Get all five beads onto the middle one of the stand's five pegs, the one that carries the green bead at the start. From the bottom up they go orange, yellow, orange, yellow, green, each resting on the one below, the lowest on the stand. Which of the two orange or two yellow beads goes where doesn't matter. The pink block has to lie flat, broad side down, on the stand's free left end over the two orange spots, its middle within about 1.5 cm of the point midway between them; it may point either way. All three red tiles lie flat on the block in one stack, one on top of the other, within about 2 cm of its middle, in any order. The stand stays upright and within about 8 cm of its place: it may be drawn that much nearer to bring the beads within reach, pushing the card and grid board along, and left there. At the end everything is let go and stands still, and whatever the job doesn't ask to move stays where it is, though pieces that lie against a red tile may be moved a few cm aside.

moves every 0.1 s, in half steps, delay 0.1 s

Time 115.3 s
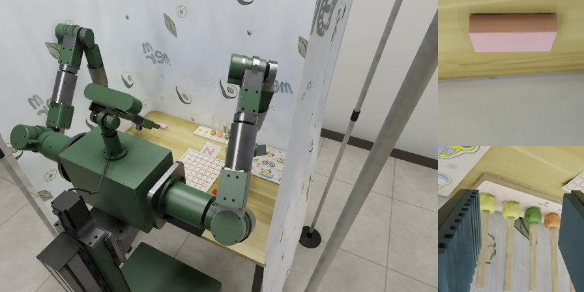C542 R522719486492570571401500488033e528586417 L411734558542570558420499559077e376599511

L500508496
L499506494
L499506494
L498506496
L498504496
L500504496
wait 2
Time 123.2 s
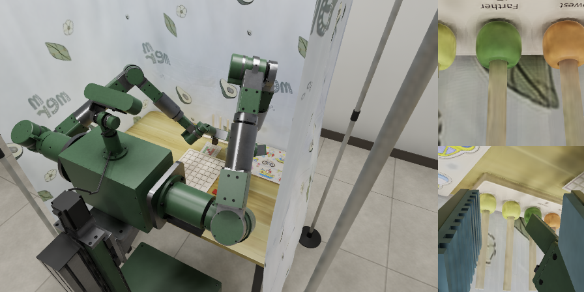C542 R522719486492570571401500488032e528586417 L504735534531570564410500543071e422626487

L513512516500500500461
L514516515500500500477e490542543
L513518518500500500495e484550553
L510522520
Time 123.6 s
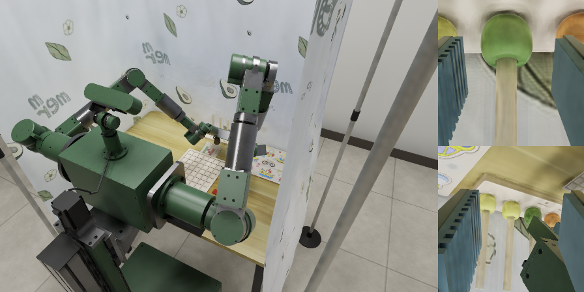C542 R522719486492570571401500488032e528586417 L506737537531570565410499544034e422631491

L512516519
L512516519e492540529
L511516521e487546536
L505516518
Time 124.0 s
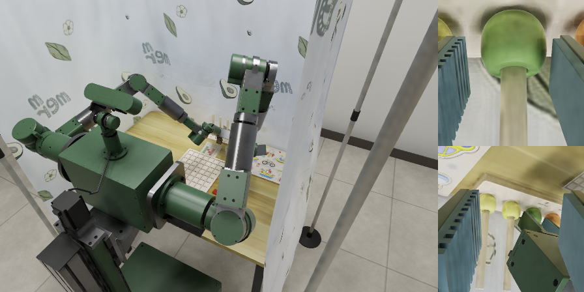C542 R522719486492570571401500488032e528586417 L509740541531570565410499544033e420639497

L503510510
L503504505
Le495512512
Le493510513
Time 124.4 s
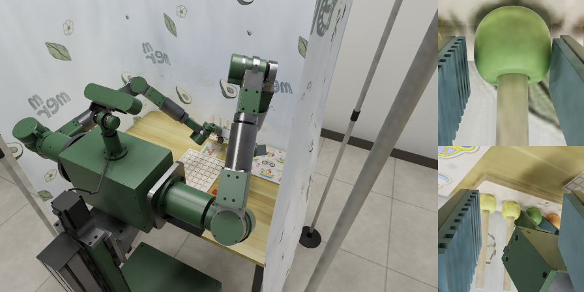C542 R522719486492570571401500488032e528586417 L510742543531570564410500544033e420642499

hold
hold
hold
L500500500500500500482
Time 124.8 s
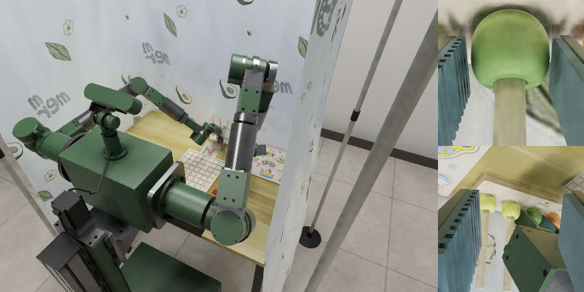C542 R522719486492570571401500488032e528586417 L510742543531570564410500544033e419644500

L500500500500500500482
L500500500500500500490
L499500498500500500490e488518520
L500478500500500500489e482508522
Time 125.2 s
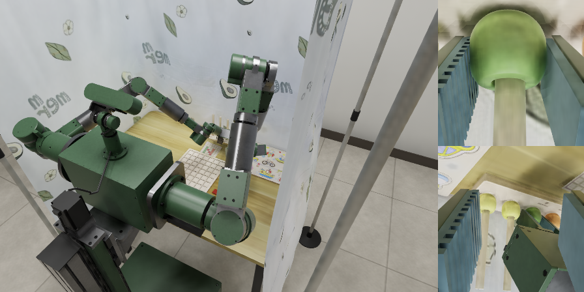C542 R522719486492570571401500488032e528586417 L510742543531570564410500544026e419643501

L499458503
L503428501
L503412501
L504404503e474464515
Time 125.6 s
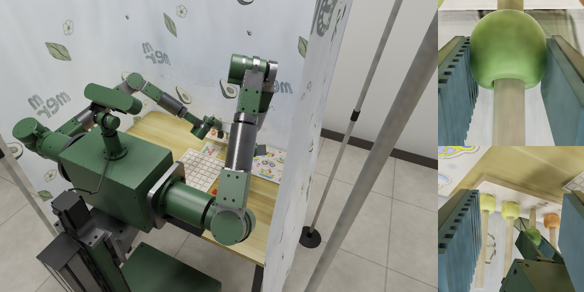C542 R522719486492570571401500488032e528586417 L510731544531570564410500544026e416639503

L504402503e472468516
L499412503
Re512500496 L500414500
Re512500496 L484444499502498499490
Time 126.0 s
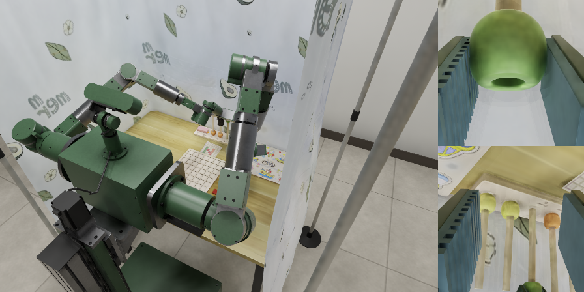C542 R522719486492570570401501488032e528586417 L511712543531570564410500544026e411631504

L469470496504496498490
L436492489509494495490e459480530
L410508485512494494490e451480536
R489506523500506500500 L393510487515492495490
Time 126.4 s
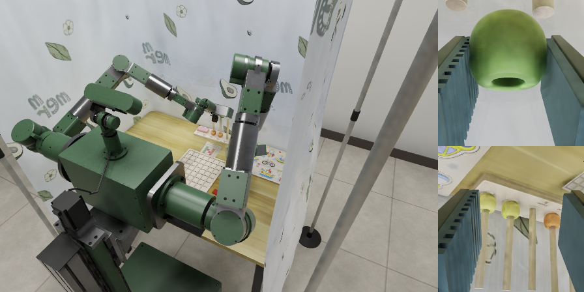C542 R522719486492570571401500489032e527586418 L501707541530566568408501540026e405624507

R476512546500514500500 L386512479517492494490
R457522571500524500500 L386512479517492494490
R445528591499530498500 L385514477517492494490
R440528598499530498500 L386512479519492493490
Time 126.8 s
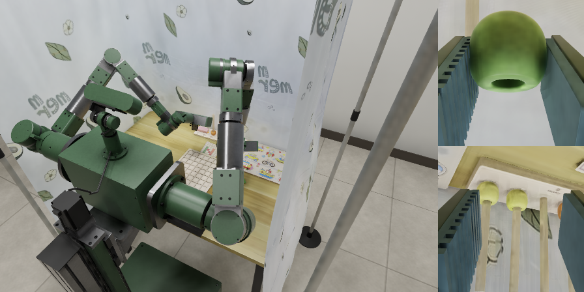C542 R517721499502570571400500503032e512590424 L475711537528557578406500533026e397620511

R436530600500532500500e430552540 L385514477518492495490
R437532597498532501500 L390512477518492495490
R435532602500536504500 L389514475517494494490
R440534591498536505500e543580563 L393514475515494495490
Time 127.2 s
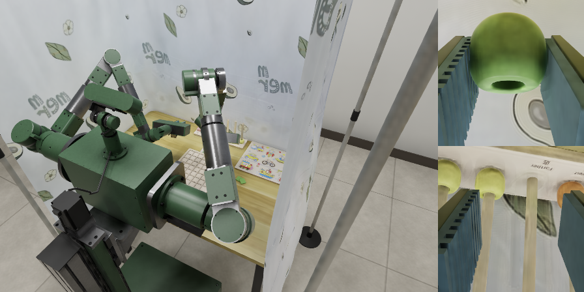C542 R505727520520569569403503525032e497601433 L449715533523544587403500526026e396622513

R454532568496528506500e539578554 L398514475516494496490
R474526551499518503500 L425510480512496496490
R488522538500510500500 L451508482508498498490
R495522525e535546525 L479502490
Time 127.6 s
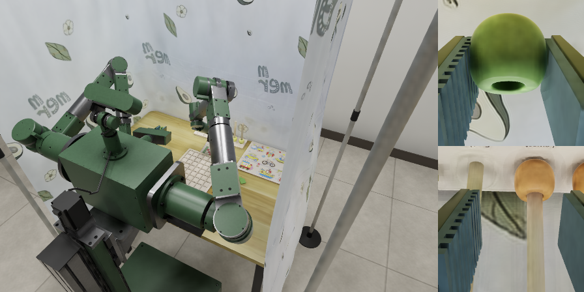C542 R497732535530570565409500542032e503615443 L428718529519535592402499520026e399630515

R500522518e547542521 L501500493
R501516511 L507498496
R503512505 L505498497
R502506504e526516507 L507498496
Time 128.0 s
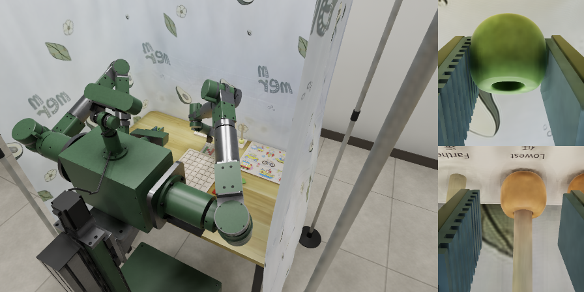C542 R497736538531570564410501543032e508622447 L426719528518534592402499520026e401632515

Re525512505 L507496496
L504498498
hold
hold
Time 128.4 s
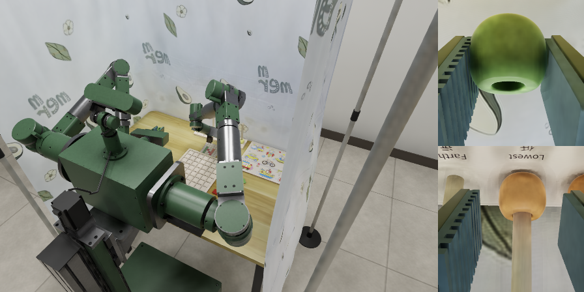C542 R497736538531570564410501543032e511625448 L427718528519534592402499521026e401632515

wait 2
R504508512
R507518523500502500500
R508520525e532546515
R509520527e541550515
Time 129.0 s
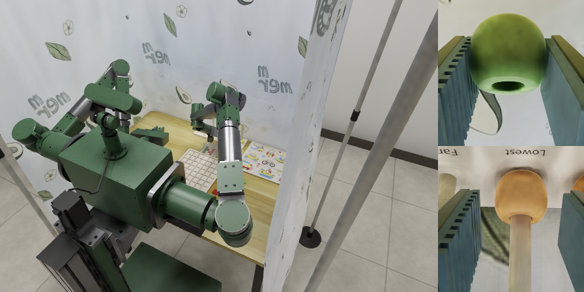C542 R497738541531570564410501543032e512628449 L427718528519534592402499521026e401632515

R511522521
R513516521
R507510514
R505508511e529530503
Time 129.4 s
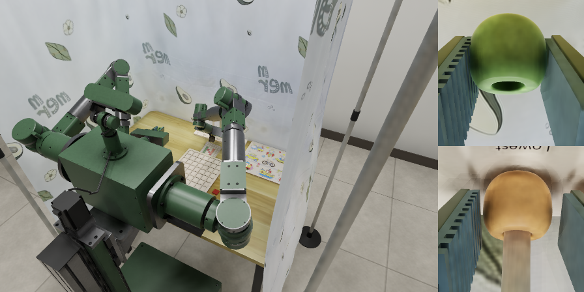C542 R500742546531570564410501543032e517636451 L427718528519534592402499521026e401632515

R503504505e529526503
hold
hold
hold
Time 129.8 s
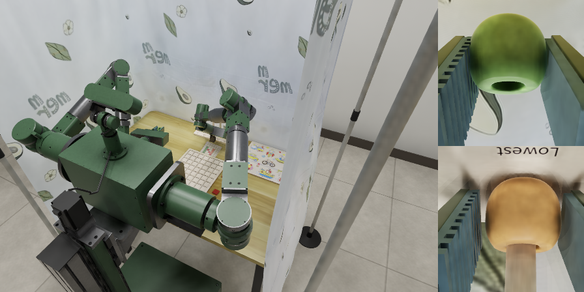C542 R500743547531571564410501544032e520639451 L427718528519534592402499521026e401632515

hold
R500500500500500500483
R500500500500500500483
R500500500500500500489
R500500500500500500489
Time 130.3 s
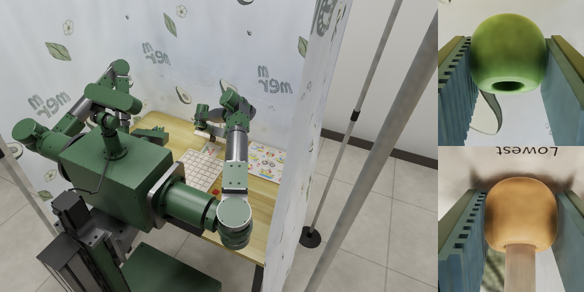C542 R500743547531571564410501544026e520639451 L427718528519534592402499521026e401632515

R500500500500500500489
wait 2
R500478500
R502458499
R503434501
R503414501e525456483
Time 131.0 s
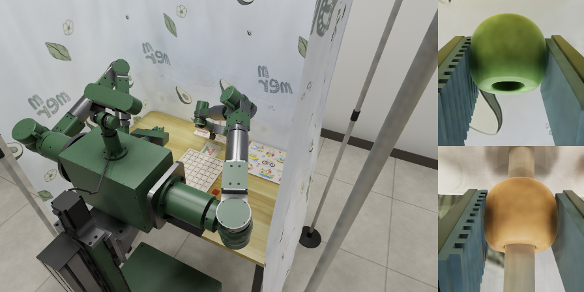C542 R500737547531571564410501543026e521635450 L427718528519534592402499521026e401632515

R503408501e526454480
R505406502
R503408501
R503410501
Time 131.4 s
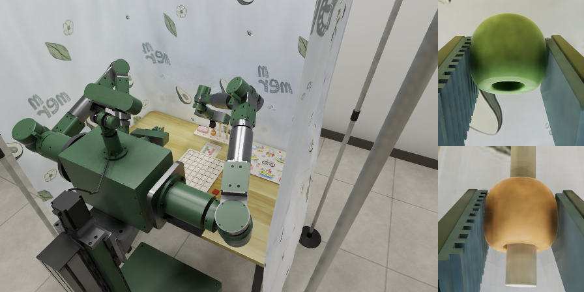C542 R501718547531571563410501543026e525625446 L427718528519534592402499521026e401632515

R509434491500498500490
R517454480500496500490
R528474463501490502490
R536488451501486502490e566464462
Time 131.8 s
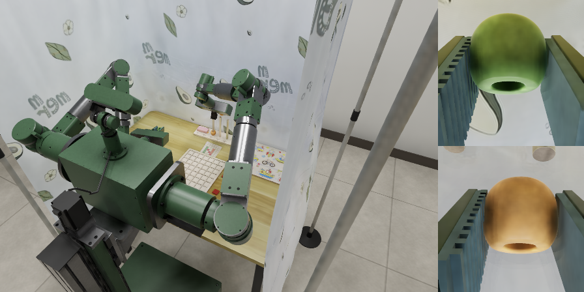C542 R503706544529571564409501541026e530616441 L427718528519534592402499521026e401632515

R534502465500490500490
R524514481500494500490
R511520495
R504522504
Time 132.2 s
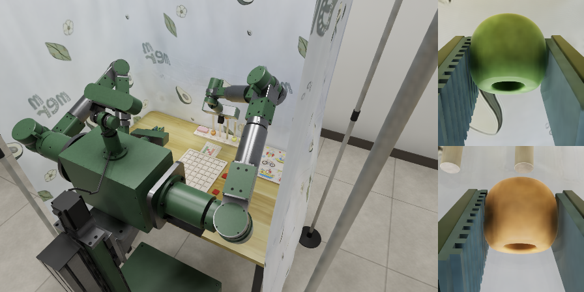C542 R508706537525571566406501534026e539612436 L427718528519534592402499521026e401632515

R501518506
R499512503
R498506501
hold
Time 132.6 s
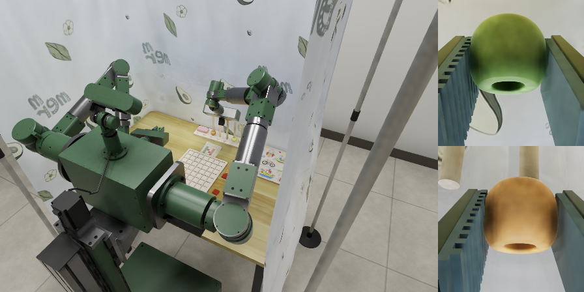C542 R509709538525571566406501534026e539614437 L427718528519534592402499521026e401632515

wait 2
R501506511
R502512521
R501510520
R500508513
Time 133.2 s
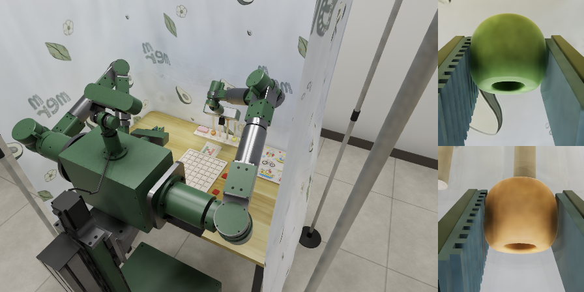C542 R510711541525571566406500535026e539616438 L427718528519534592402499521026e401632515

R500506509
R498504505
hold
hold
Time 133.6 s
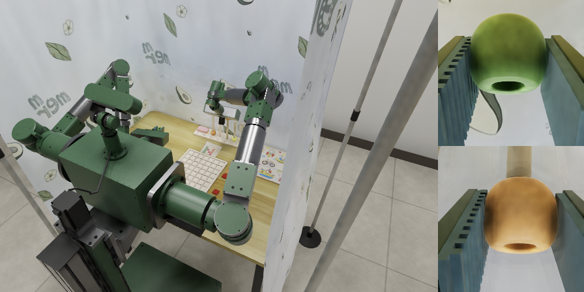C542 R510712543525571566406500535026e538618439 L427718528519534592402499521026e401632515

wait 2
R502506499
R502510499
R500512500
R498516501
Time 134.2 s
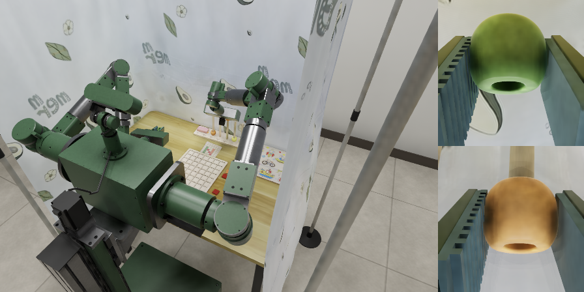C542 R510713543525571566406501534026e538619440 L427718528519534592402499521026e401632515

R498538501
R499558498
R496574497
R497584499
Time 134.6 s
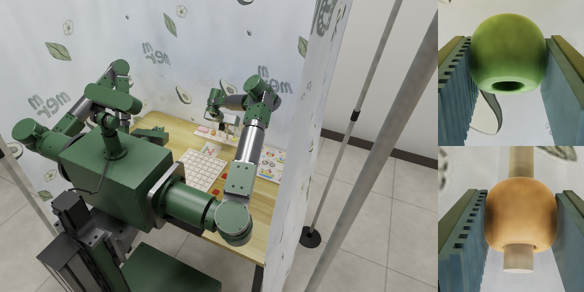C542 R510720543525571566406501534026e537622442 L427718528519534592402499521026e401632515

R497584499
R496582497
R496560497
R496542497
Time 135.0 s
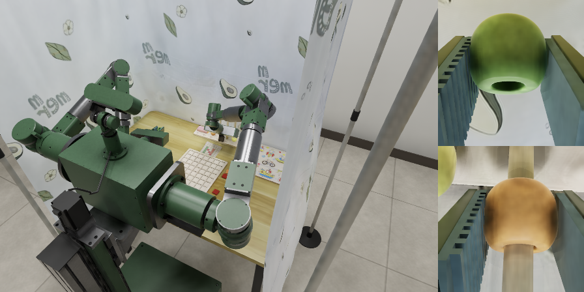C542 R509740542525571566406501534026e535634447 L427718528519534592402499521026e401632515

R497522499
R500506500
hold
hold
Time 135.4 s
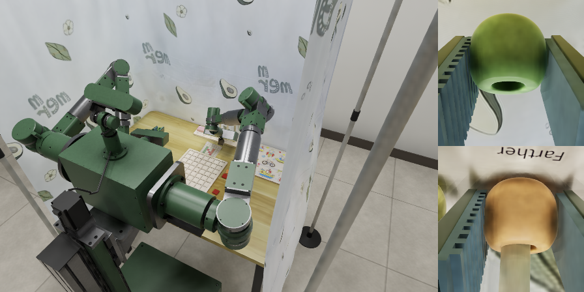C542 R509743542525571566406501534026e535637448 L427718528519534592402499521026e401632515

hold
R500500500500500500514
R500500500500500500505
hold
hold
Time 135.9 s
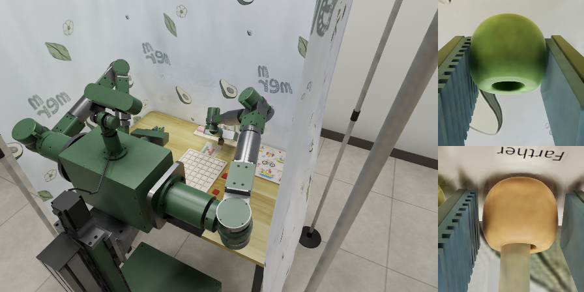C542 R509743542525571566406501534033e535637448 L427718528519534592402499521026e401632515

hold
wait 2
R492496475
R483492453
R487484448500502500500
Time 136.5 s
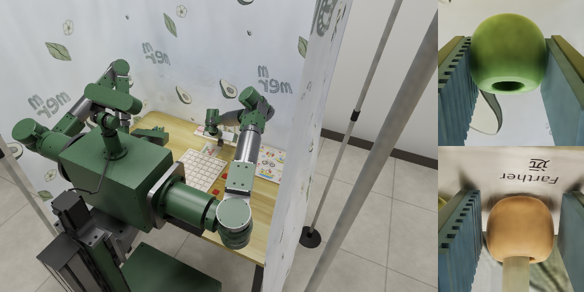C542 R507744538524571566406500534032e535636448 L427718528519534592402499521026e401632515

R496480448
R518470460502508499500
R537462470500514500500
R537472484500512500500
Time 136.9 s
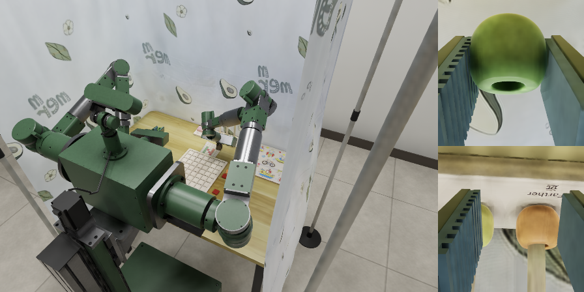C542 R508739529527571565408501538032e536629445 L427718528519534592402499521026e401632515

R531486495500508500500
R519502506
R511512512
R505512511
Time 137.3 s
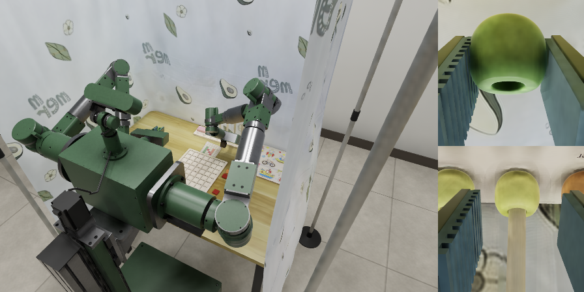C542 R514736528531571564410500543032e538626443 L427718528519534592402499521026e401632515

R502508508
R499504503
hold
hold
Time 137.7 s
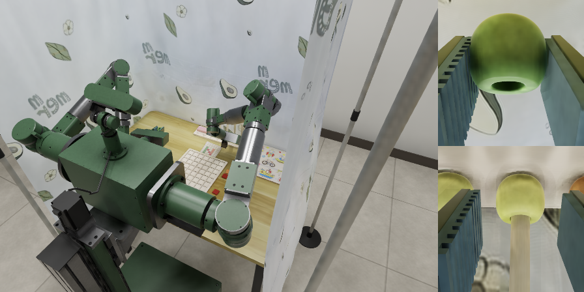C542 R515737530531571564410500544032e538628444 L427718528519534592402499521026e401632515

hold
R505512515
R511522530500502500500
R514524531
R512522528
R510516520
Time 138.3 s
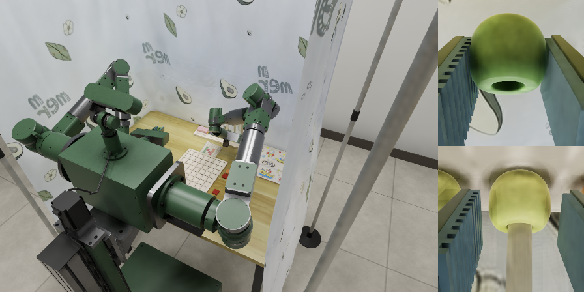C542 R517741536531570564410500544032e538633446 L427718528519534592402499521026e401632515

R507510514
R504506507
hold
hold
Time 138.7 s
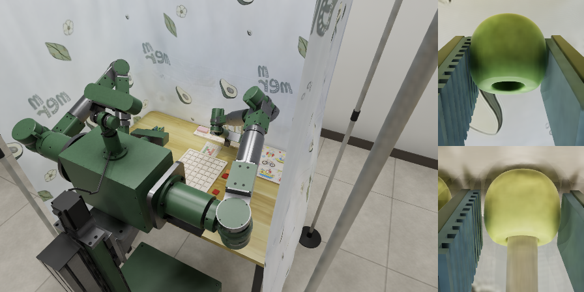C542 R518743538531571564410500544032e538635447 L427718528519534592402499521026e401632515

hold
R500500500500500500483
R500500500500500500483
R500500500500500500489
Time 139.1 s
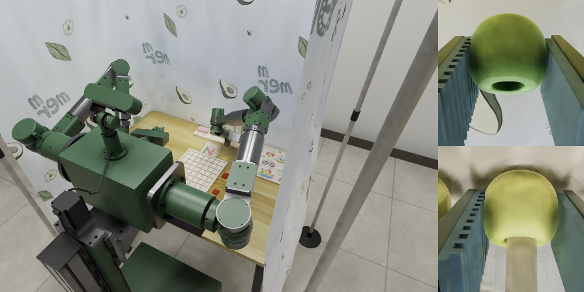C542 R518743538531571564410500544026e538635447 L427718528519534592402499521026e401632515

R500498500500500500489
R500500500500500500489
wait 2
R500480500
R500460500
R501438502
